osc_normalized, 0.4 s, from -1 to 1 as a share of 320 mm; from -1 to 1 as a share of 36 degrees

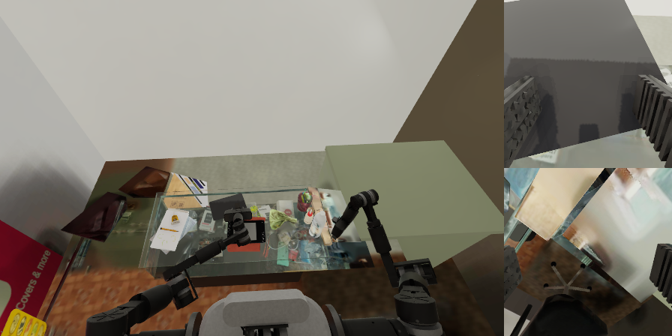R 482 -429 95, 0 0 -100, 67 -74 0, 80. L 682 91 19, 71 4 -70, 6 -100 -1, 56. Camera -43 21 1268, 64 -2 -77, -5 -100 -2

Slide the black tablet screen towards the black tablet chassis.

[0.001, -0.003, 0.001, 0.001, 0.002, -0.003, -1.00, -0.026, 0.001, 0.004, 0.004, -0.016, -0.139, -0.44]
